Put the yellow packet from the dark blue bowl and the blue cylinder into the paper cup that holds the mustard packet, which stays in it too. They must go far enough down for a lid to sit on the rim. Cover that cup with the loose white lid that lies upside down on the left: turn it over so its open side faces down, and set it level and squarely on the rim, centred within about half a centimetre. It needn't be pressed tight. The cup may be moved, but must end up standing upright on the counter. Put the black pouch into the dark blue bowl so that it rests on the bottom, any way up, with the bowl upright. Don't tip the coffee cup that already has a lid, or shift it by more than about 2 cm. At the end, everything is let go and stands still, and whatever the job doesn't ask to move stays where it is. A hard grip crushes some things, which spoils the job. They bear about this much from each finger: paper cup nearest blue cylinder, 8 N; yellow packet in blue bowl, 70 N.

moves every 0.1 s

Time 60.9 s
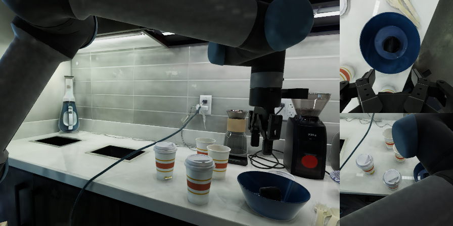C505 R562533364499600500493500400064

hold
hold
hold
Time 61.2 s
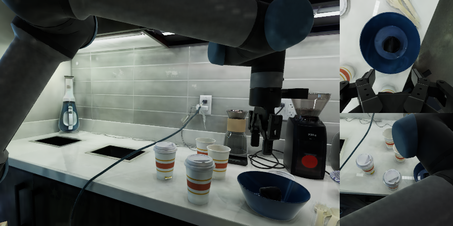C505 R562533364499600500493500400064

done
